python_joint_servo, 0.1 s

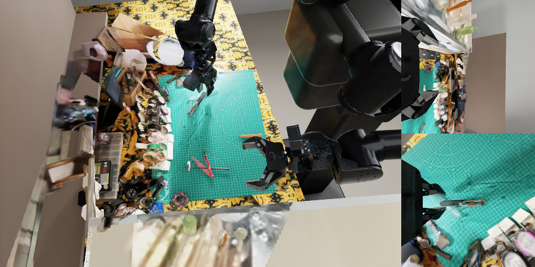R joints -51 -56 91 -110 -81 64 -23, 262 -257 41, 0 0 -100, 76 -65 0, 32. L joints 70 13 7 -151 10 4 -2, 261 228 290, 96 -15 -24, -16 -99 -1, 107. Camera 430 585 1040, -9 -53 -84, -98 18 0
right.servo_j([-0.884, -0.985, 1.582, -1.919, -1.409, 1.116, -0.408])
right.gripper.move(0.032)
left.servo_j([1.222, 0.218, 0.125, -2.633, 0.168, 0.065, -0.032])
left.gripper.move(0.107)

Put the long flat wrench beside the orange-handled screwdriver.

right.servo_j([-0.886, -0.992, 1.598, -1.913, -1.354, 1.100, -0.362])
right.gripper.move(0.033)
